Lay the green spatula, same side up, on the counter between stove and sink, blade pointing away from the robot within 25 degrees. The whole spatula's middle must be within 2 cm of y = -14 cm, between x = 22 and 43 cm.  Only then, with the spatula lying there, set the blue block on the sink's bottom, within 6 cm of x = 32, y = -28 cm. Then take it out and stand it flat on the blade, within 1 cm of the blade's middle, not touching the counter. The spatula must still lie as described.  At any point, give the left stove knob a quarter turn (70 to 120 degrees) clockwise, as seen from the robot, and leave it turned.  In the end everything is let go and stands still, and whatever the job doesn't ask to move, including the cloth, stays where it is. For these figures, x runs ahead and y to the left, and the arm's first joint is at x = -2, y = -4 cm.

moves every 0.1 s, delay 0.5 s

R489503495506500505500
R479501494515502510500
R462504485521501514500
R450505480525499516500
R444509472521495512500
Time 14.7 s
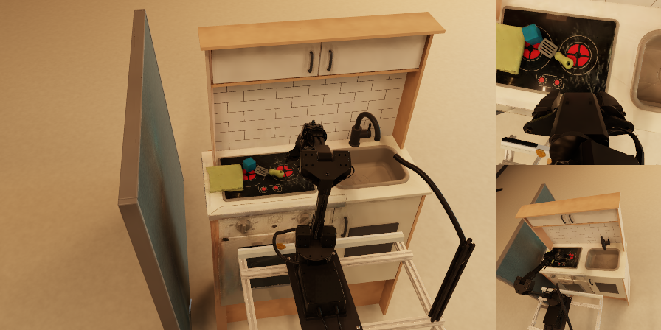C542 R531735506484594530404492471056

R445510469517493507500
R448515462511489499500
R451521455506486492500
R462528456503489479500
R469536457502490468500
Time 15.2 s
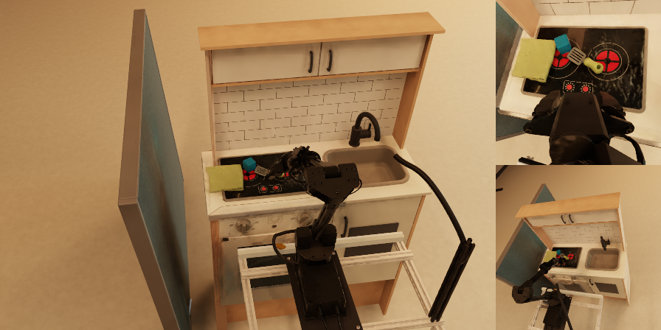C542 R513741498466576555407481469056

R480541466502496462500
R487540478503501461500
R496538490505509464500
R501536496506514466500
R503535500505518469500
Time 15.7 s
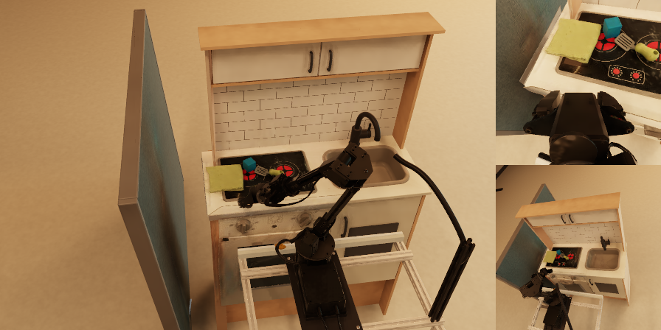C542 R496753481475576560410505457056

R503533501505522472500
R503524509503517482500
R502517517501511492500
R503508519501507497500
R502503517501504499500
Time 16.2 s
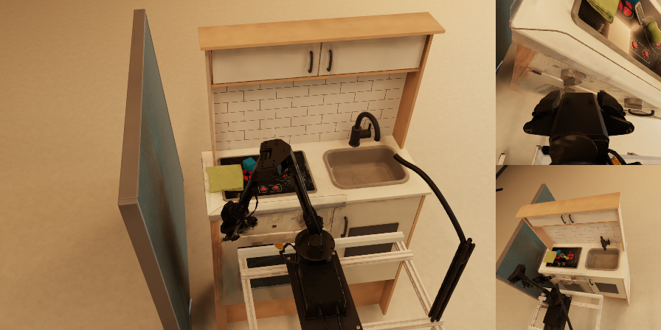C542 R494771476533569564424560475056

R501500510501502500460
R498498506501501501460
R498498504501501500460
R498497505501500500475
R500493507503501499488
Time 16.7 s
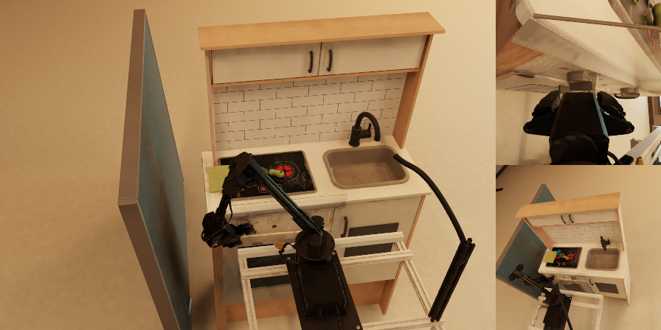C542 R496779480555560558432573488056

R498492507503501500500
R498492507503501500500
R498492507503501500500
R498492507503502500500
R498492507503501500500
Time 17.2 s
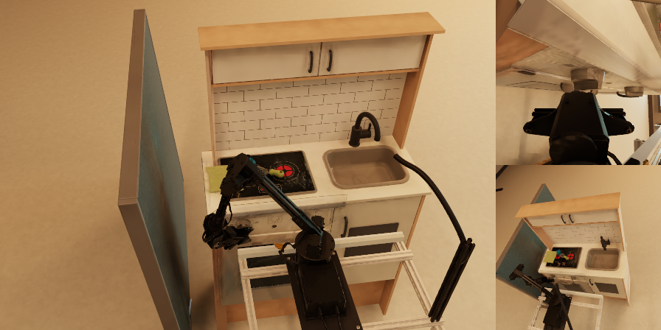C542 R496782479555562556433572486000

R497494506
R498494506
R497494506
R497494506
R498494506
R497494507
R499496501503501502514
R500498495503501504511
R498496494502500504540
R496496493500499502540
R494495495501500502532
R494495495500500502513
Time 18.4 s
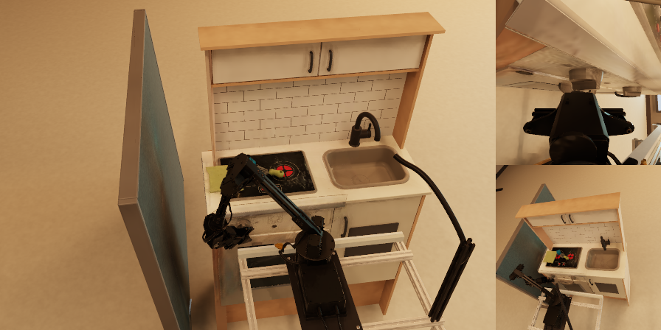C542 R497781479556560557434574487003

R495495497
R494494499
R496497501
R498498502
R498499506
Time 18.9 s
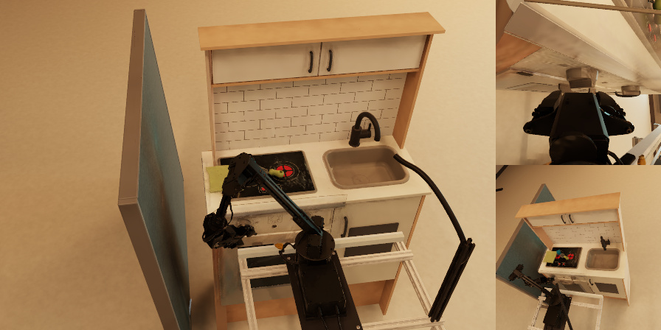C542 R496779478554561558431572489053

R497499509
R497499510
R498499510
R498499506
R499500502
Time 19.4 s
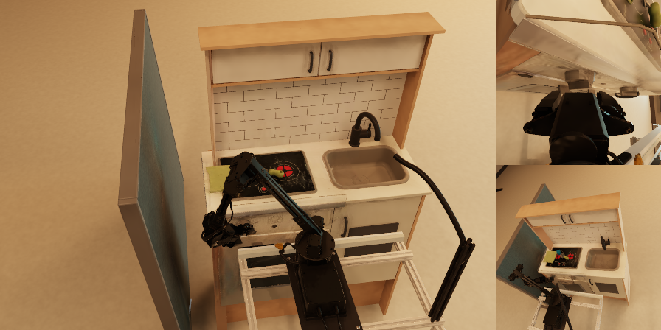C542 R495778478553561559431572489055

hold
R498500501
R498500501
R498500501
R499500501
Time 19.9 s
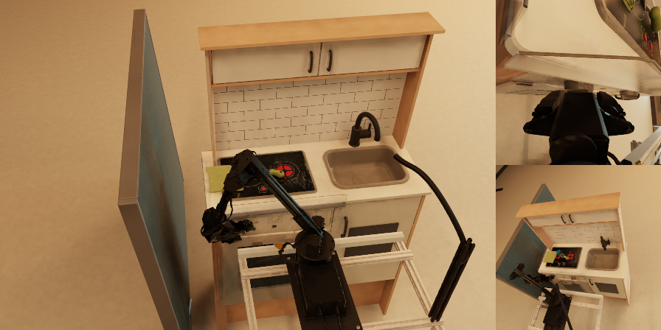C542 R495778481554561558430571490055

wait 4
R500500500500500499460
R500500500500500499460
R499500500500500501460
R499500500500500501460
R500500500500500500460
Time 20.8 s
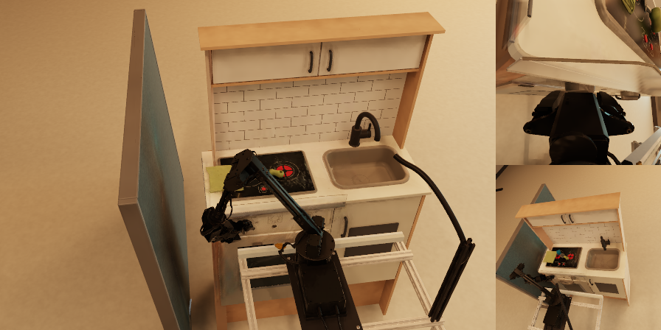C542 R494778481554561558430571490055

hold
hold
hold
hold
hold
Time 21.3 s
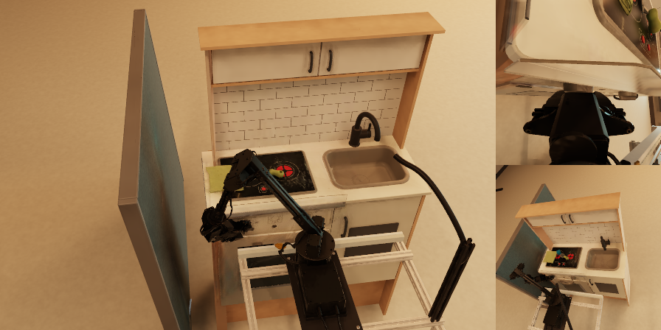C542 R494777482555560558431572490041

R500500500499500506490
R499501500498500512490
R497501501497499521490
R497501501497500527490
R497500501496500530490
R497499501496499530490
R498499501495500530490
R498499501495500529490
R498500501495499528490
R498499501495499528490
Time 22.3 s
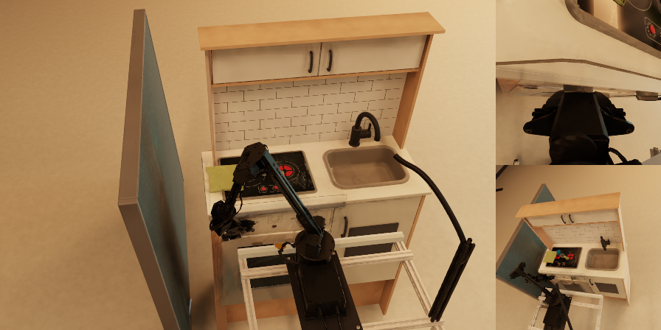C542 R494778482530578556411543488041

R499499501495500528490
R498499502496499530490
R499499502496500531490
R500499502496501528490
R500499503497501526490
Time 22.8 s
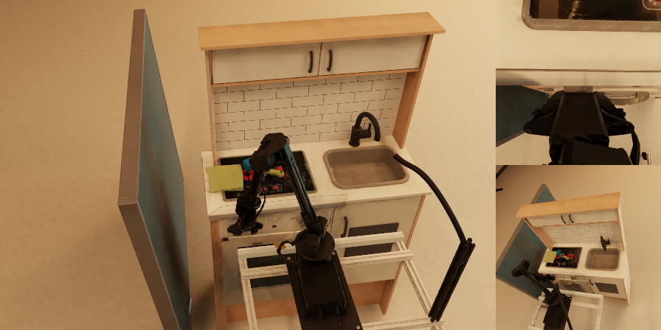C542 R492778481485586550401491486041

R501499503497501525490
R502500503497501519490
R502501503498502512490
R500501503499502506490
R499500502
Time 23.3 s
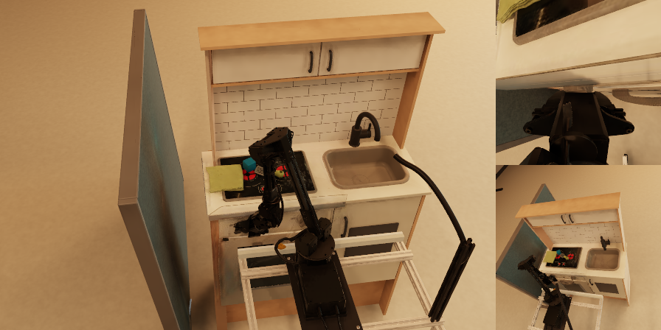C542 R491778481444571542419443488041

R499499502
R499499502
R499499502
R499499502
R499500502
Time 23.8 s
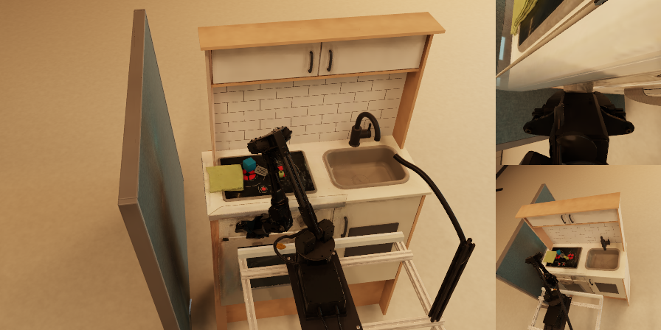C542 R490778481431560541431428490041

R499500501501500500516
R499500501501500500516
R499500501500500500514
R501500498
R502501498
R501500498
hold
R506495494503496493500
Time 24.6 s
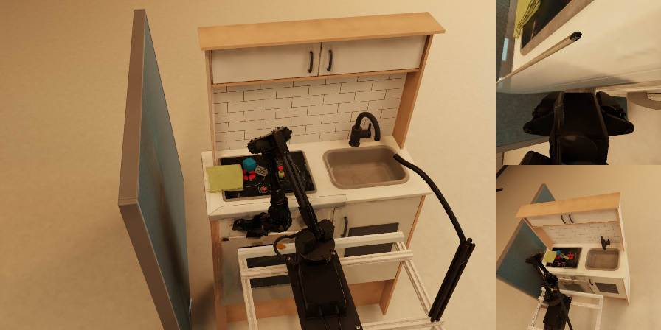C542 R489778482430558542433427489055

R511490490507492487500
R517479487514487480500
R521470485519483476500
R516458493526482479500
R510451501531482484500
R508445508535484486500
R510442510536485486500
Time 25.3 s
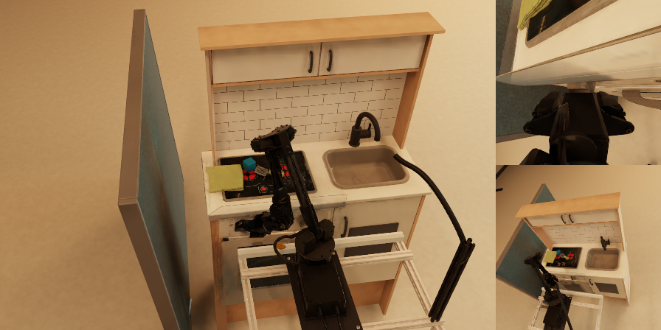C542 R494774479436566540423441475055

R515448525526490478500
R520455542517496469500
R519470548505501471495
R513490531495500482495
R514500533486501480500
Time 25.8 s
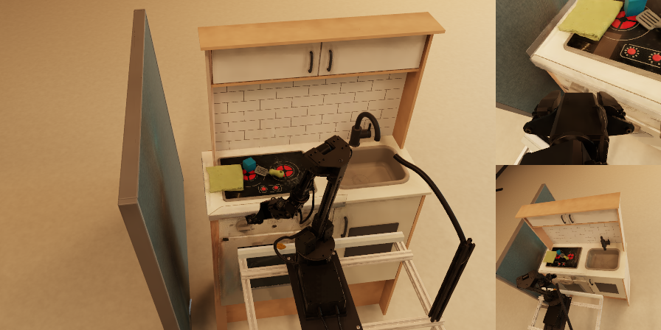C542 R501754479446565554424491435055

R519505542477496473500
R520507549473493474500
R520512546470492482495
R519514544470489487495
R515513533477492494500
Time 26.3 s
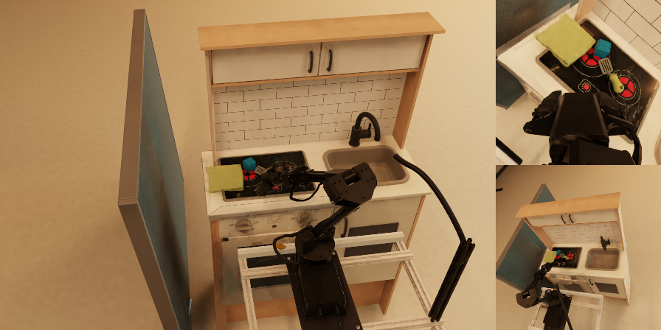C542 R509742496475581553436527429051

R511511521485494498500
R506506509492497499500
R502503504
hold
hold
